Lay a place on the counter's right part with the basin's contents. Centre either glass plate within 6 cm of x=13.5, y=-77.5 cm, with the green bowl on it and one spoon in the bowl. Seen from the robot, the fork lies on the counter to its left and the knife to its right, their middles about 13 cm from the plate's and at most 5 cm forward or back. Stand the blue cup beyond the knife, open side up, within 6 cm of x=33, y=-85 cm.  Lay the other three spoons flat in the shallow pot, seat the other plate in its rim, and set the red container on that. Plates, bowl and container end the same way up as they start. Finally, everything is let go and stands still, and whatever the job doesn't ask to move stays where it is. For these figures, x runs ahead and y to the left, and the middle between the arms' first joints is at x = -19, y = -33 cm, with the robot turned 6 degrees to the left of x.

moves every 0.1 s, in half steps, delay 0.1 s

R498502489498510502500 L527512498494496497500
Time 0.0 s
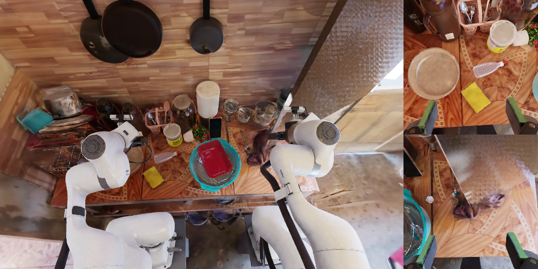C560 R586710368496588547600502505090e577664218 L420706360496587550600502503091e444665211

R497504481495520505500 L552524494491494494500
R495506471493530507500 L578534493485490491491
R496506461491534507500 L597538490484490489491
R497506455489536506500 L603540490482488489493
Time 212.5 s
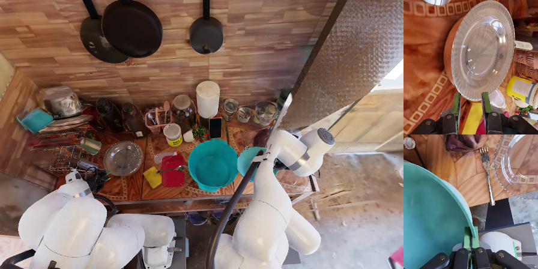C560 R586743341478597504594522473005e527664244 L369772346526573563529432568032e418641257

R578538507507492509495
R582540509507492507495
R591542513509492506495
R575534512507494505495
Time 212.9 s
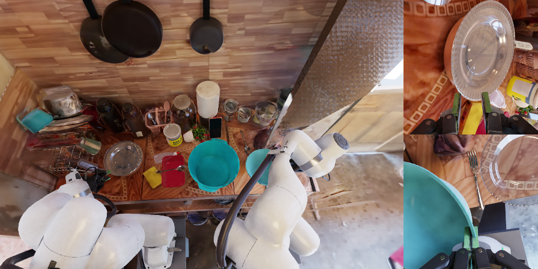C560 R597748340474596505593527475005e533655254 L369772346526573563529432568032e418641257

R576536517507494505495
R580538519506494503495
R590544521506494503495
R574536520506494503495
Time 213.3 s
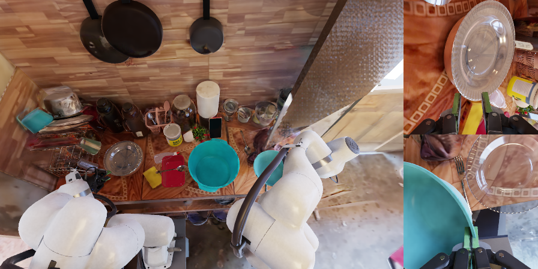C560 R608754341472596507593529476005e541647263 L369772346526574563529432568032e418641257

R578540521506496503495
R582542521506496501495
R590546521508496501495
R576538519506494501495
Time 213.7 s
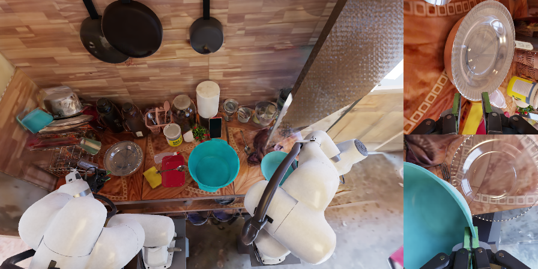C560 R618760342470595507592531476005e553641272 L369772346526574563529432568032e418641257

R578542519506494503495
R582544519506494501495
R590548521508494501495
R576540519508496501495
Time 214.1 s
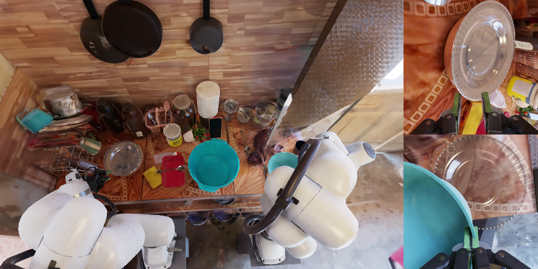C560 R629766343469595508592532477005e566638280 L369772346526574563529432568032e418641257

R569552521506496501495
R561558522506496499495
R555562523506494499495
R547556520506494499495
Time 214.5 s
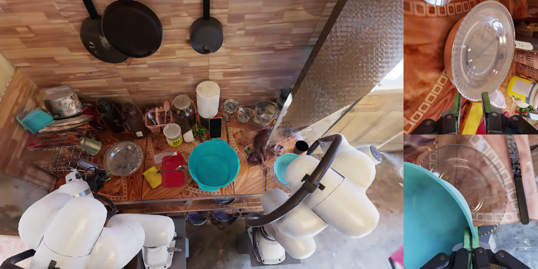C560 R638773344467594509591534477005e580637286 L369772346526574563529432568032e418641257

R534550518504494499495
R524542516505496497495
R516534515505496495495
R512526514505496495495
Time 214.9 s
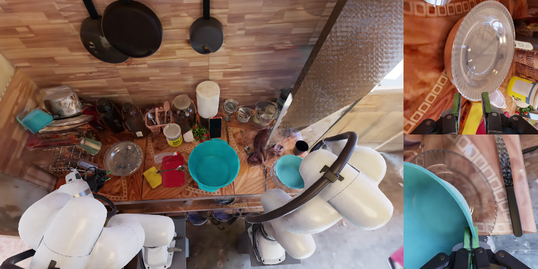C560 R641781345466594509591535477005e591639290 L369772346526574563529432568032e418641257

R510518514505496495495
R508514513505496495495
R508514513505496495495
R508516513505494493495
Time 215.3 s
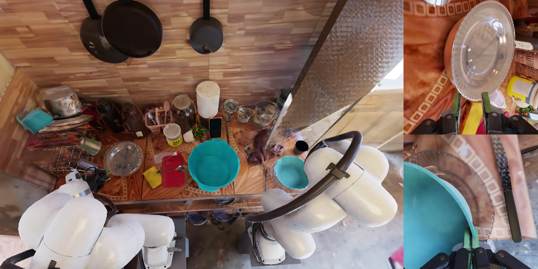C560 R642785345465593509591536477005e594640292 L369772346526574563529432568032e418641257

R506516513505494493495
R506510513505494495495
R504506513505496495495
R504500513505496495495
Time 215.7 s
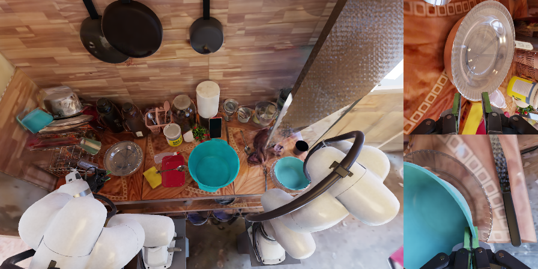C560 R642787345465593509591536477005e596640293 L369772346526574563529432568032e418641257

R506498513505496493495
R506496513505496493495
R506496513505496493495
R502496512505496495495
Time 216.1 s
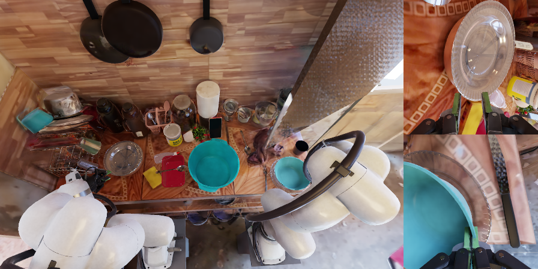C560 R643788346466594509591535478005e597640293 L369772346526574563529432568032e418641257

R499496508
R497496506
R496496501
R496496499
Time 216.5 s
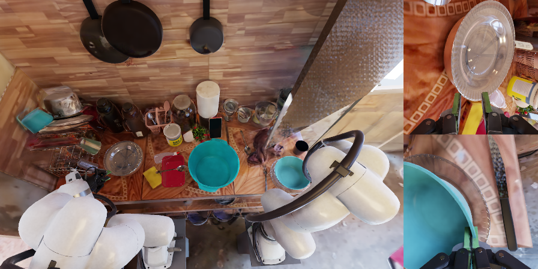C560 R643788347468594510592534480005e597640293 L369772346526574563529432568032e418641257

R496496497
R496496497
R497496495
R497496495
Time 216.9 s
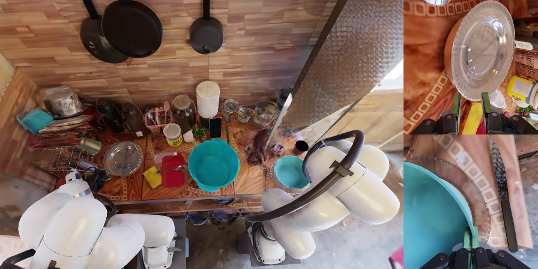C560 R643787347468594511592534480005e597640293 L369772346526574563529432568032e418641257

R497498495
R499498496
hold
hold
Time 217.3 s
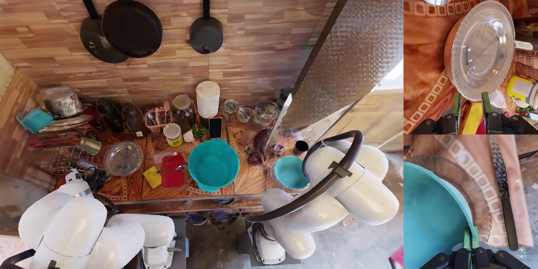C560 R643787347468594511592534480005e596640293 L369772346526574563529432568032e418641257

hold
hold
hold
R500502500500500500519
R500502500500500500519
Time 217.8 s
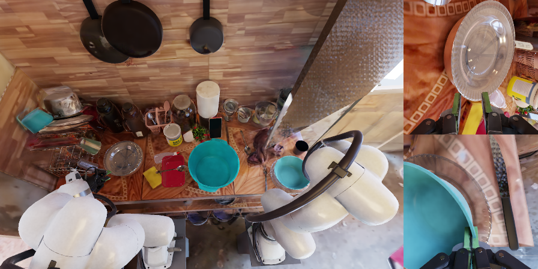C560 R643787347468594511592533480005e596640293 L369772346526574563529432568032e418641257

R500502500500500500518
R500502500500500500508
hold
hold
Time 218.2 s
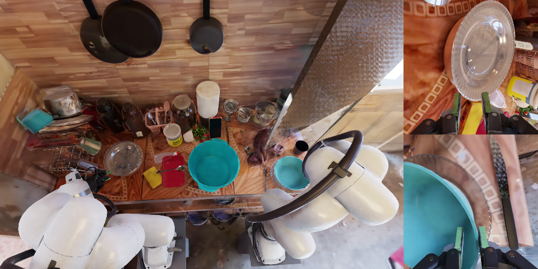C560 R643787347468594511592533480024e595640292 L369772346526574563529432568032e418641257

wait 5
R511472498
R519442495
R497406491496510497500
R469374491493520495500
R437380490489528492500
R411398489487530490500
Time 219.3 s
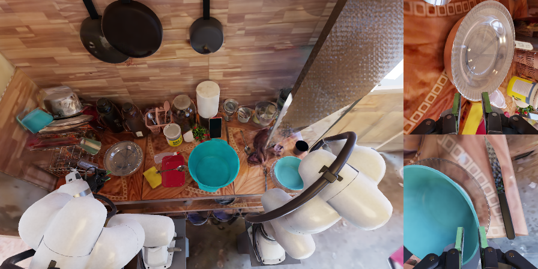C560 R644777347471595512592532475023e587638289 L369772346526574563529432568032e418641257

R393422487486532488500
R409446485489526490500
R411452485489526490500
R411450485489528492500
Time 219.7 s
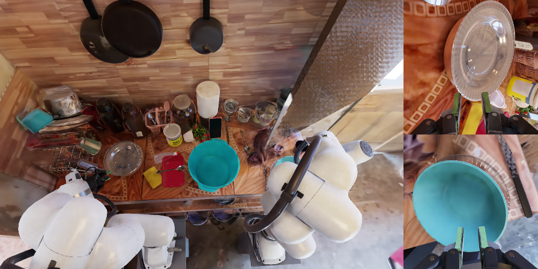C560 R632767347478597511589524462023e565638281 L369772346526574563529432568032e418641257

R405446488489532492500
R420454491491526492500e390540427
R418452491491526490500e388550419
R414450490491528490500
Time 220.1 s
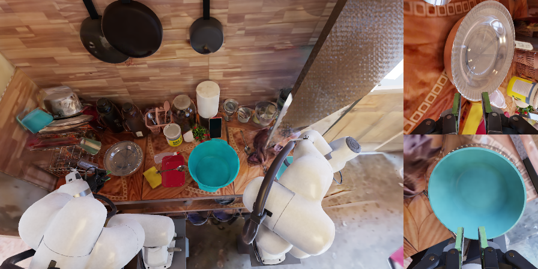C560 R622762347484598509584518450023e550642274 L369772346526574563529432568032e418641257

R404446492489532490500
R420454493491526492500
R418454493491526490500
R412456492493528491500
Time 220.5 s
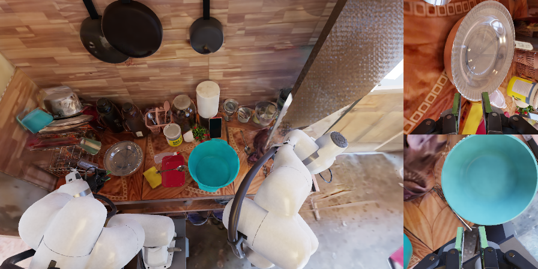C560 R611756347490599506578512438023e537650264 L369772346526574563529432568032e418641257

R402456492491532492500
R418464493493526493500
R414466492493528493500
R410470493493530495500
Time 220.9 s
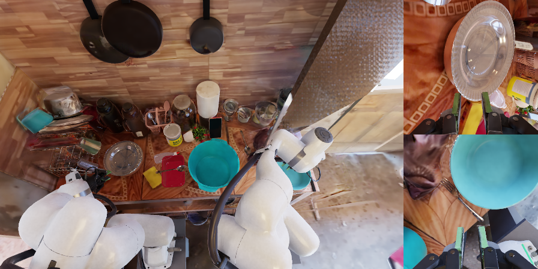C560 R600751347495600504570507428023e527659255 L369772346526574563529432568032e418641257

R397472495493534495500
R414476496495526495500
R409476499494526497500
R402478502496530497500
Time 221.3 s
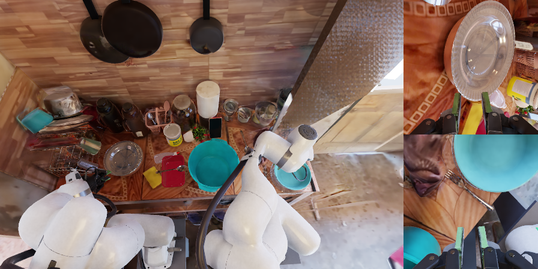C560 R589750347499600502559503419023e522668248 L369772346526574563529432568032e418641257

R392480505494534499500e478560458
R408482503494526499500
R406484505496526499500
R400488506496530501500
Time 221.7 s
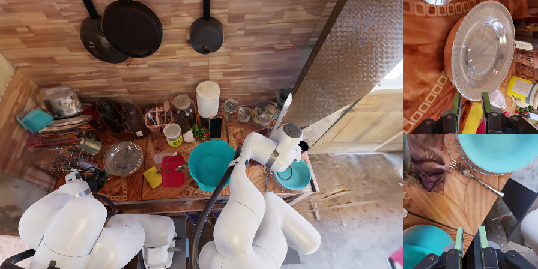C560 R578749348500600502547501412023e519675242 L369772346526574563529432568032e418641257

R388492506496532501500
R404492503496526501500
R402494502496526501500
R396494503495528503500
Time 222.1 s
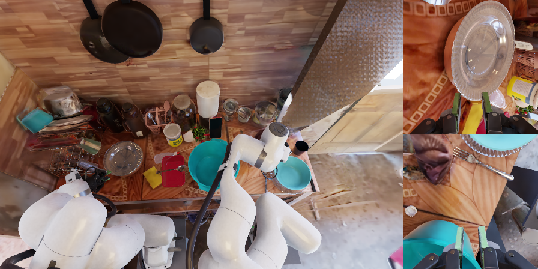C560 R567750350501600502534501406023e518680239 L369772346526574563529432568032e418641257

R384496503495530503500
R403494500496524501500
R399494500496522501500
R395496499496522501500
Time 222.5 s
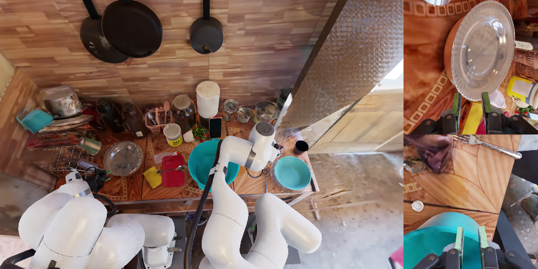C560 R555752352501600502521502402023e517683237 L369772346526574563529432568032e418641257

R383498499495522503500
R401496498496518501500
R397496495496514501500
R393498495496514501500
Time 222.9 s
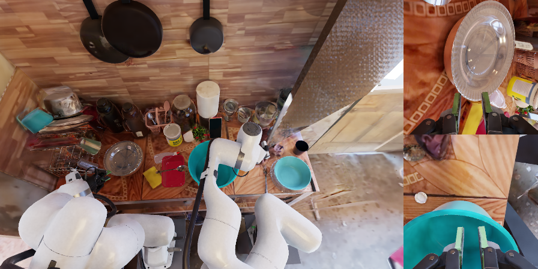C560 R544753353501600502511502401023e517686235 L369772346526574563529432568032e418641257

R381500495493514503500
R398496491494510501500
R396496491494506501500
R392496490494504501500
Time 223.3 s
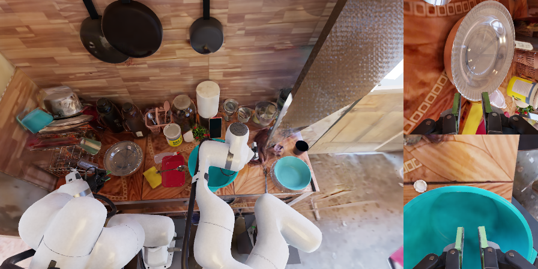C560 R532755354501600502506502400023e517688234 L369772346526574563529432568032e418641257

R380498491495504503500
R397496487494502501500
R395498487494500501500
R391498486494498501500
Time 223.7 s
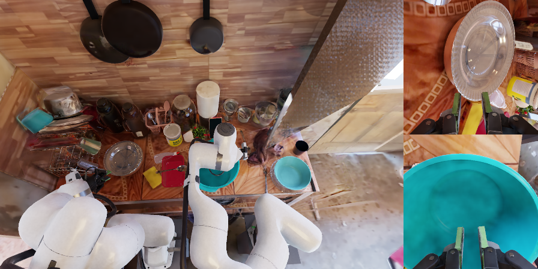C560 R520757355501600503504503400023e516689234 L369772346526574563529432568032e418641257

R378500488493498503500
R397496487493498503500
R396496489493498503500
R392496490493498503500
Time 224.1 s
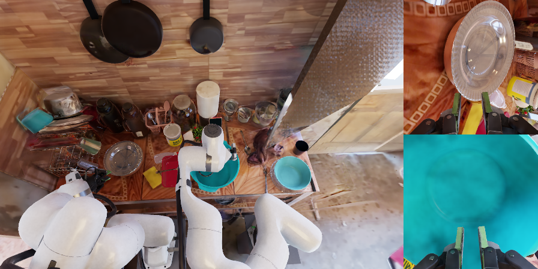C560 R508759355501600503506503400023e515690234 L369772346526574563528432568032e418641257

R382498493493498503500
R398494491494498501500
R394494493494498501500e492484525
R390494492493498503500e490482527
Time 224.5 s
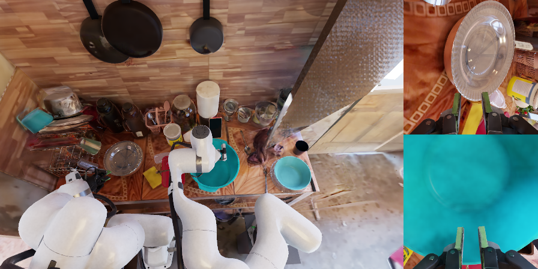C560 R497760356501600503507503400023e514692235 L369772346526574563528432568032e418641257

R376496492493496503500
R392494492493498505500
R390492494493498505500
R386490493493498505500
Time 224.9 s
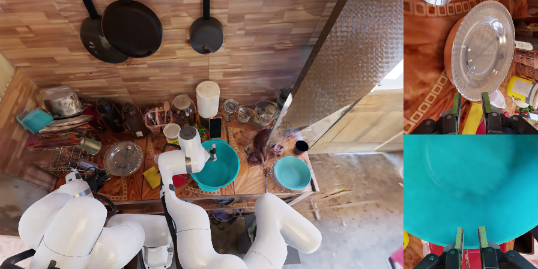C560 R486763356502600503509503400023e512693238 L369772346526574563528432568032e418641257

R373490493493496505500
R390488490493496505500
R388488490493496505500
R390486490493498505500
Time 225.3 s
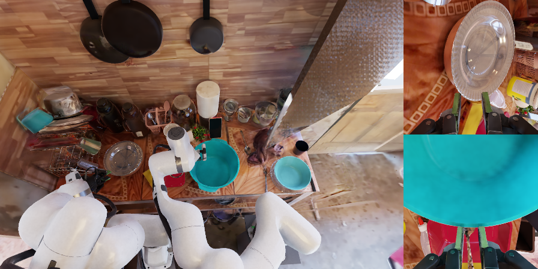C560 R474765357503600503511502401023e509694241 L369772346526574563528432568032e418641257

R390486488493498505500
R397484487493498505500
R411480487495498505500
R419478485495498505500
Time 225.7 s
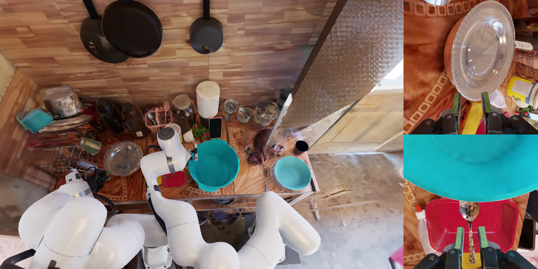C560 R464767358503600502512502401023e507695245 L369772346526574563528432568032e418641257

R428476484495498505500
R434476483495498505500
R438476484495498505500
R440476484495500505500
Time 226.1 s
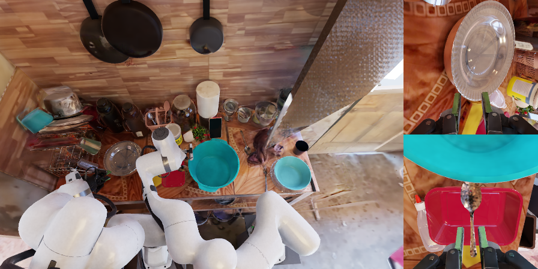C560 R459767358502600502513502401023e506695247 L369772346526574563528432568032e418641257

R442476482495500505500
R442476482495500505500
R446476483495500505500
R452474482495500505500
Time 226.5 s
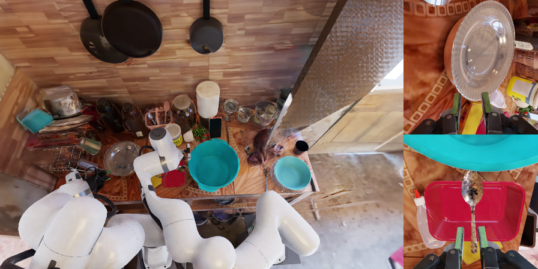C560 R456768358502600502513502401023e505696249 L369772346526574563528432568032e418641257

R458474483495500505500
R460472481495500503500
R463472480495500503500
R463472480495500503500
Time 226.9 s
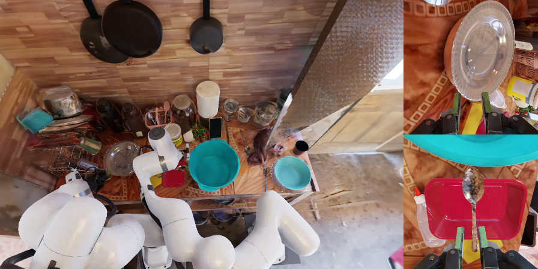C560 R454768358502600502513502401023e505696249 L369772346526574563528432568032e418641257

R469476481495500503500
R481480483493500503500
R494484489494500501500
R503488494
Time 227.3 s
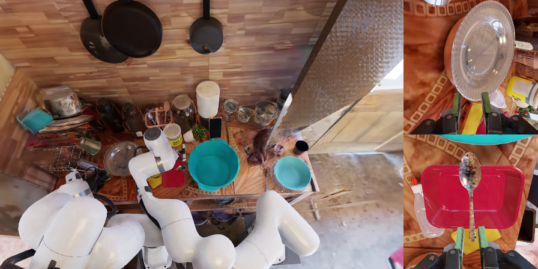C560 R449766356500600501513501401023e505694250 L369772346526574563528432568032e418641257

R506494499
R508498499
R508502499
R506504499
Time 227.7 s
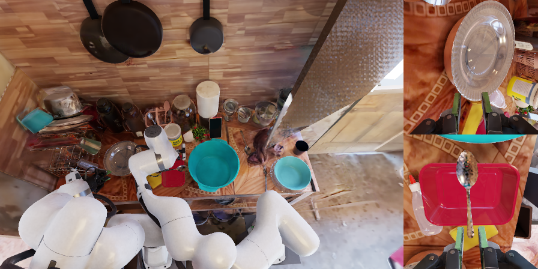C560 R450764356499600499512499401023e505693251 L369772346526574563528432568032e418641257

R504504501
R502504500
hold
hold
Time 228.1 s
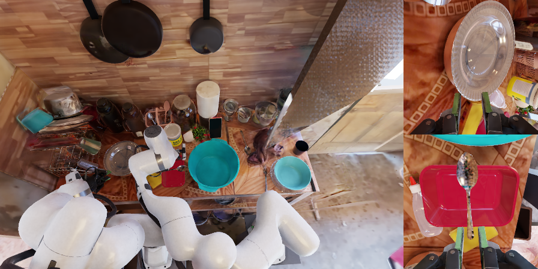C560 R450764356500600499513499401023e505693251 L369772346526574563528432568032e418641257

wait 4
R502504502
R502504502
R508528503
R511552506
R515572509
R510558514e498512498 Le500500500
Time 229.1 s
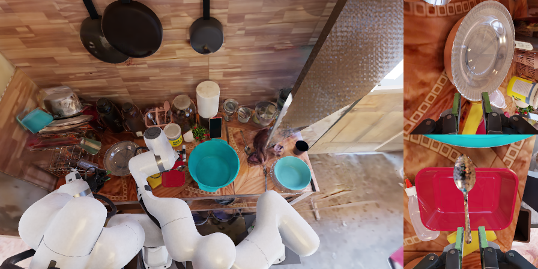C560 R451768355502600498513498401023e505694250 L369772346526574563528432568032e418641257

R507556517505500507500
R499534516505500509500e502492502 Le500500500
R498528514503500509500
R494516511503500509500e505476507 Le500500500
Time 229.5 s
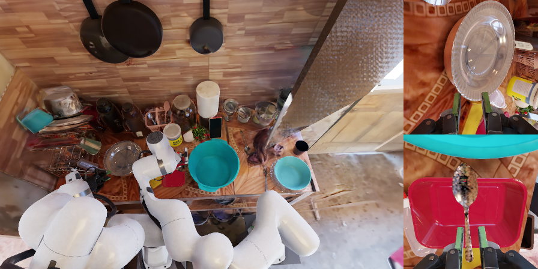C560 R453776356504600500513499401023e505696250 L369772346526574563528432568032e418641257

R492522509500500510500
R493528507500500510500
R493524505499500508500e504474511 Le500500500
R493526505499500508500
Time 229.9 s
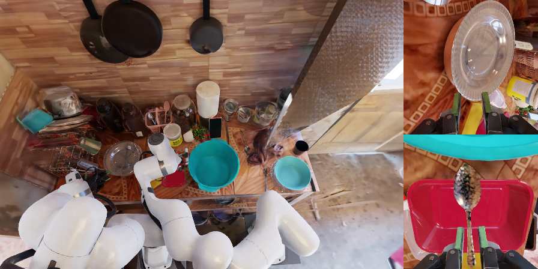C560 R453779356503600500512500401023e505696250 L369772346526573563529432568032e418641257

R493522505499500508500
R495516505501500506500e504474511 Le500500500
R495518505501500506500
R495520505501500506500
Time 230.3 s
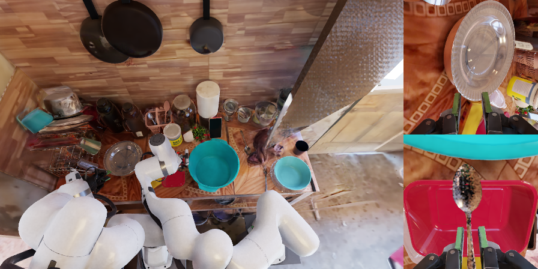C560 R453781356503600500512500401023e505695251 L369772346526573563529432568032e418641257

R497522504
R497516504e504476511 Le500500500
R497518506
R499520506
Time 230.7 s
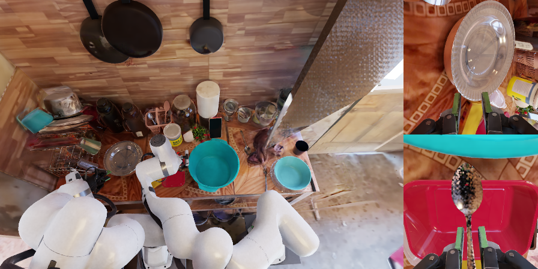C560 R453783356502600500512499401023e505694252 L369772346526573563529432568032e418641257

R499518504
R499514504
R499510506
R499508506
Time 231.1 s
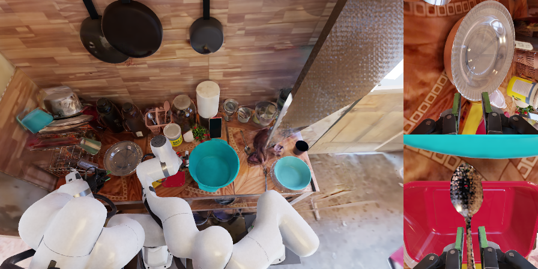C560 R453785356502600499512499401023e505693252 L369772346526573563529432568032e418641257

R499506506
R499506504
hold
hold
